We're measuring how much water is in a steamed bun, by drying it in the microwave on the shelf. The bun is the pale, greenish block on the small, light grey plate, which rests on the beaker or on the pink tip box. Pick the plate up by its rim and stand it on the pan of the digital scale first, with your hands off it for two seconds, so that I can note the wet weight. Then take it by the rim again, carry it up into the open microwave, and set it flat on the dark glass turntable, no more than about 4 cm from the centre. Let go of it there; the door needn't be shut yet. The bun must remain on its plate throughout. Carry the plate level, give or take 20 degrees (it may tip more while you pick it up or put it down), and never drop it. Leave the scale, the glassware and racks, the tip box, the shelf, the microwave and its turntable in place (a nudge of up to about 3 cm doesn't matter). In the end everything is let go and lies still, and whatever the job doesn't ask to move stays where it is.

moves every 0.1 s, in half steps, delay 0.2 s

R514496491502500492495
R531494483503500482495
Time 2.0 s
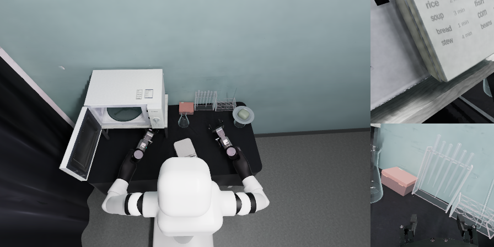C561 R555813430464510593586465537070e603787295 L445815425528512595588537469070e408785289

R551492474503500472488
R562488467506500466490
R543492476505500476494
R543492478503500476491
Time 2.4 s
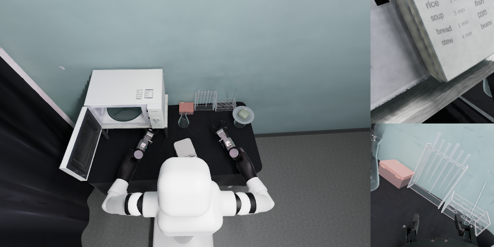C561 R563811426466513593579450536058e609783291 L445815425528512595588537469070e408785289

R555488475505500468492
R547490482505500476495
R545494480503498476492
R555490477503498468493
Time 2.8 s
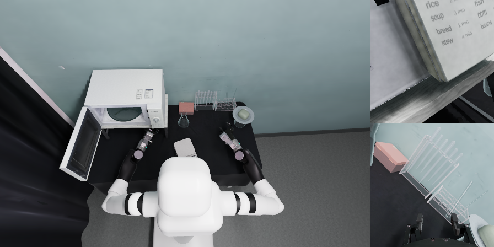C561 R572809422468516594569436534050e617776287 L445815425528512595588537469070e408785289

R545490486503500476495
R543492486503498476494
R555488483504498466494
R573484483504498460492
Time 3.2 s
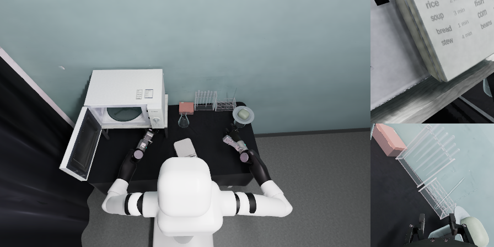C561 R581808418470519593555424533041e623767285 L445815425528512595588537469070e408785289

R569484483504496460495
R569486485504494460494
R569486489504494462500
R544492494501498476500
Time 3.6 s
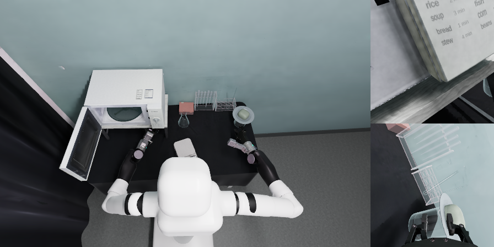C561 R595804416474524593531410532033e629757283 L445815425528512595588537469070e408785289

R538494498501498480500
R538492498501496476500
R546490498501498476500
R528494499501498486500
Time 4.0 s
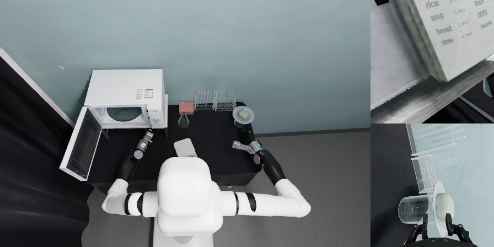C561 R604802415476527593513406531031e632749283 L445815425528512595588537469070e408785289

R522498499501498488500
R522496501501498488500
R522496501501498488500
R518496501500498490500
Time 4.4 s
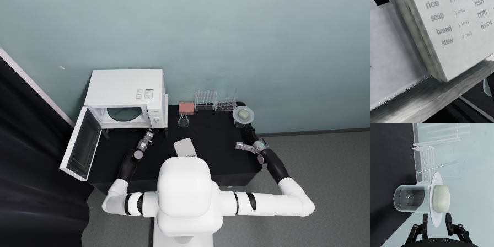C561 R609801415478529593504405530031e633744284 L445815425528512595588537469070e408785289

R516496499500498490500
R516498499500498490500
R516498501500498490500
R516498501500500492500
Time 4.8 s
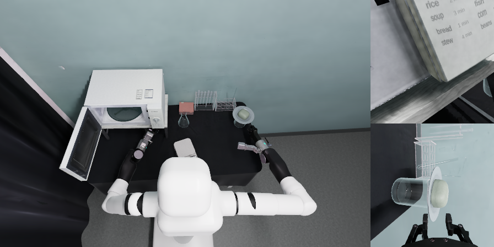C561 R612800415478530593496405530031e634741284 L445815425528512595588537469070e408785289

R510500500
R504502498
hold
hold
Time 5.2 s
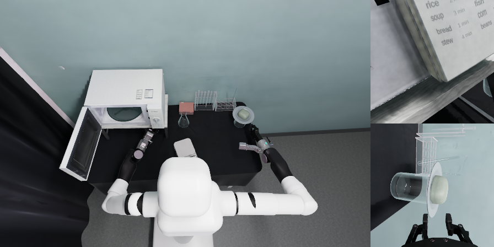C561 R614800415479530593493405530031e634741284 L445815425528512595588537469070e408785289

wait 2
R497516512508500502500
R495532524518500505500
R492540538518500507494
R492534550516500507494
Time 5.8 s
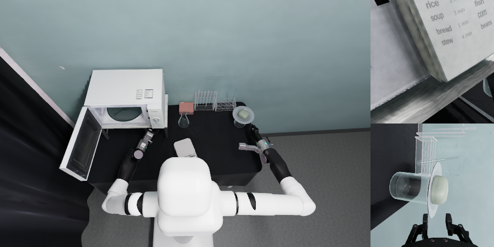C561 R614803417478525594493403524031e632748285 L445815425528512595588537469070e408785289

R494512538510502504500
R493506532504502504494
R494504536502500500494
R495506526
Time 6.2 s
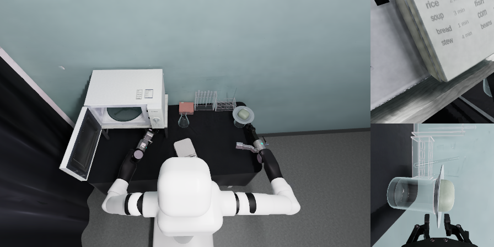C561 R612808424478518596496402518024e626762288 L445815425528512595588537469070e408785289

R495500520502500502495
R495502520
R495502514500500500481
R498498506500500500483
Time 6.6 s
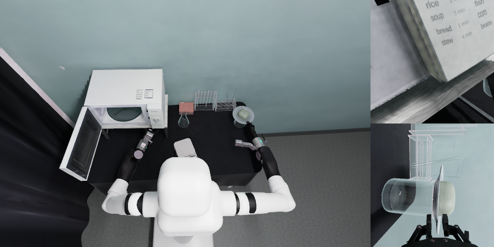C561 R612809428478517596496402517018e624765291 L445815425528512595588537469070e408785289

R498500502500500500492
R498498500
hold
hold
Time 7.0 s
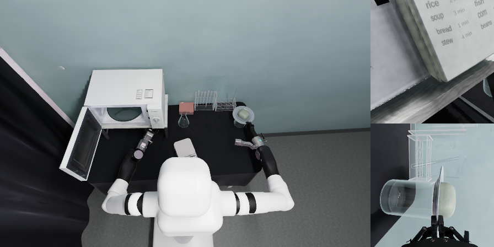C561 R611809429478517596496401517004e623766292 L445815425528512595588537469070e408785289

R502490502
R502484500
R502472500
R500466500
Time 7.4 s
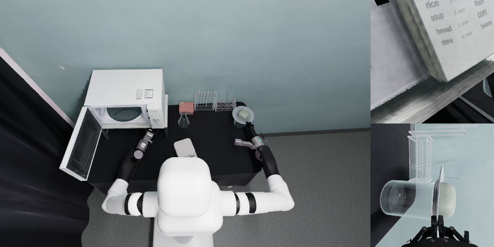C561 R611808429478518596496402517004e624765292 L445815425528512595588537469070e408785289

R500474502
R500488502
hold
R502496500
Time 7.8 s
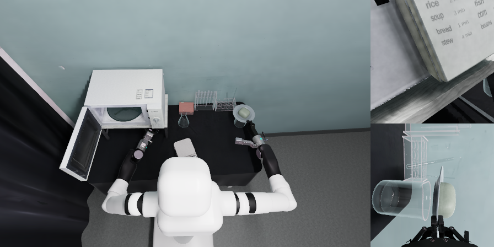C561 R611804429478518596496402517004e625763291 L445815425528512595588537469070e408785288

R502496500
R502496500
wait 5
R484498489500496500497 L499502476502506506500
R469498479500490500497 L498506450501510512500
R452500466500482500497 L499512434503516518492
R442502459498478500497 L503510432505520522492
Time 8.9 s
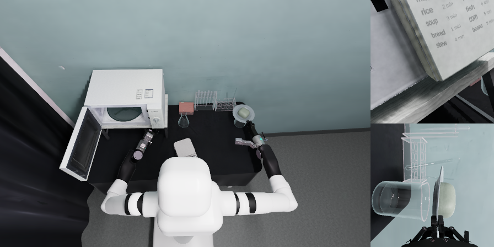C561 R608803427475517595496401516004e626762290 L445815420531512594585541466070e405783286

R457504468498484498497 L502510452503516518494
R455506468498484498497 L510510458503516516493
R444510459498480500497 L514508457505520518494
R446510463500480500497 L512508461503518518495
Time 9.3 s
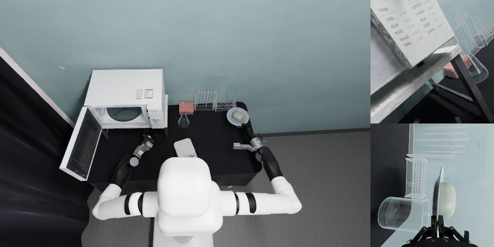C561 R600802421465517592494401516004e628759288 L445816411540513591575552460062e400778281

R448514464498480500497 L510508462505518518493
R442514461498478500497 L516506461507520518494
R448512466498482500497 L512508466505516516500
R448514466498482500497 L513506469507518516493
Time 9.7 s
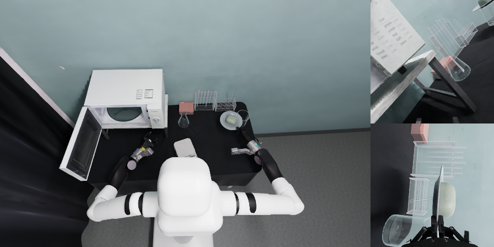C561 R587803413450517585491401515004e629757286 L448817402551515585560564452052e395773278

R440516463500478500497 L516504467509520518493
R447516468500480500497 L511506472507516516495
R445516471500480500497 L513504473509516516494
R439516469500478500497 L517504471511520517494
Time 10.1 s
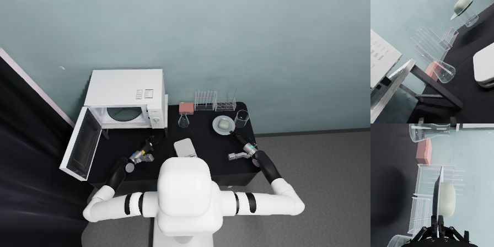C561 R577806406439517577489402513004e629757286 L451818396559517579545574450046e393770278

R445518473498482502497 L515504475509518514500
R445518473498482502497 L513504479509516514494
R439520471500478500497 L515504475511520517495
R447518476500482500497 L513504479509518514500
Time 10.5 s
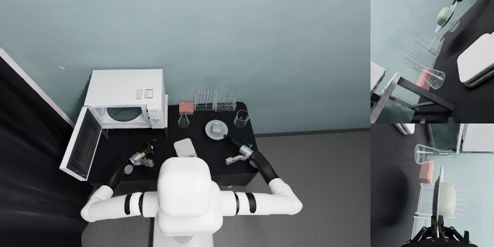C561 R565809401429518568487402512004e627760287 L455818391567519572530582451039e391768278

R447518478500484502497 L513502481511516513494
R437522473500480502497 L517502479515518515494
R443520477500482500497 L515504481511516513500
R445516479500482500497 L515502483511518513495
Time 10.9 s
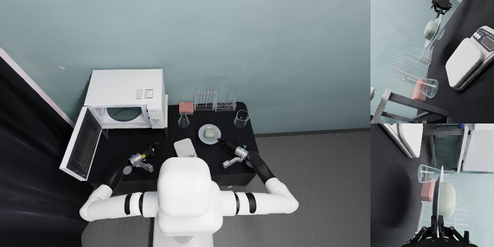C561 R554813395420518557485402510004e625764289 L458819386574520564514589456032e390767279

R437518477500480502497 L517502481513520515495
R441518479498484502497 L515500485512516511500
R443516479500484502497 L517500485514518511495
R437518475500482500497 L519504481515520513500
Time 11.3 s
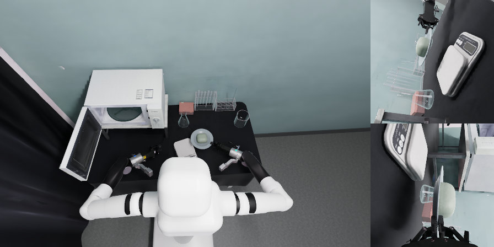C561 R544816391414518548484402508004e622768292 L461820383579522556502592462027e390767280

R441516479498484500497 L519502487514516509500
R441516481500486500497 L521502487514518509500
R441518481500486500497 L521502487514518511500
R441516477498486502497 L519500489514516509500
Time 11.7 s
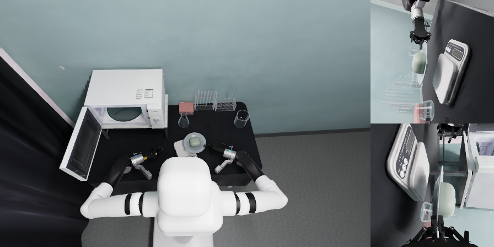C561 R532820386409518537483402506004e618773295 L465821379585524547488596473024e391767282

R466508488500492500497 L512500493508510504500
R472510491500494500497 L512500497506508502495
R470512491 L512502495508510502495
R468512489500494500497 L512500497508508502500
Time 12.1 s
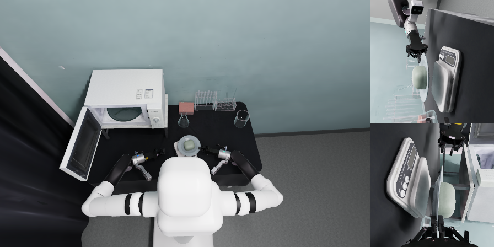C561 R524822384407518531483402505004e614776298 L468821377588525541481596482022e391768284

R474510491 L508502496506506502500
R480506493498496502497 L508500496504506502500
R482506493 L508500496502506502500
R482508493500496500497 L508500498504504502500
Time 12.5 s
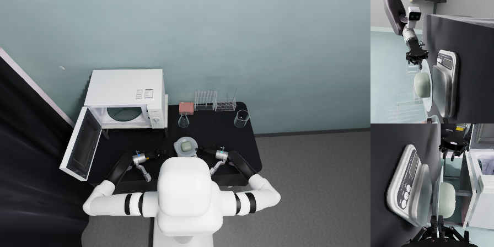C561 R519823382406517528483402505004e613778299 L470821376589525537478597487019e392769285

R482508493 L506502498504504502500
R482506493 L508502498504504502500
R486504495 L506500498
R490504496
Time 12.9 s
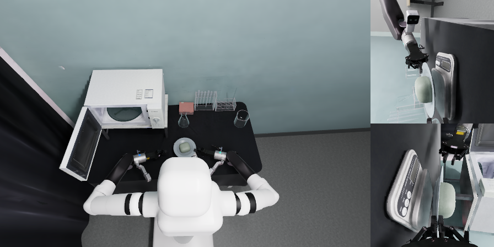C561 R517824381405517527483402504004e611779299 L471822376590526535476596490019e392769285

R494504496
R496504496
R496504496
R496504496
R496502498
hold
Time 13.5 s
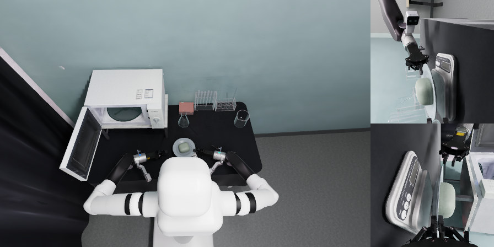C561 R516825381405517527483402504004e611779299 L471821375590526535476597491019e392769286

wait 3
R498504502
R496508506
R496512508
R498510508
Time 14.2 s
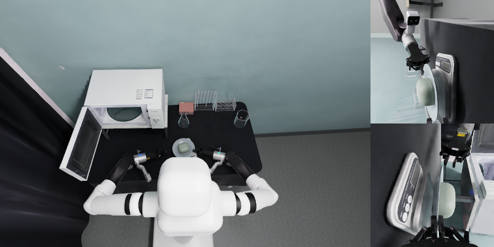C561 R515826381405518527483402505004e610780300 L471821375590526535476597491019e392769286

R498512504
R500512504
R500512502
R500510502
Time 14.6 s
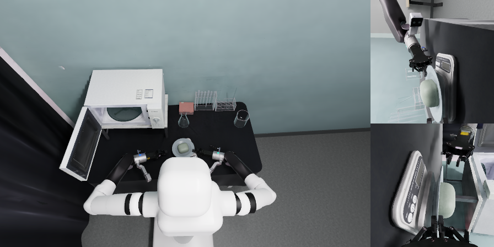C561 R515828381405518527483402505004e609781301 L471821375590526535476597491019e392769286

R500508502
R502510502
R502514500
R504516500
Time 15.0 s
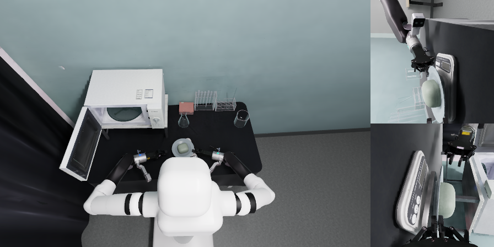C561 R514829382405517527484401504004e608781301 L471821375590526535476597491019e392769286

R504516498
R504518498
R500500500500500500497
hold
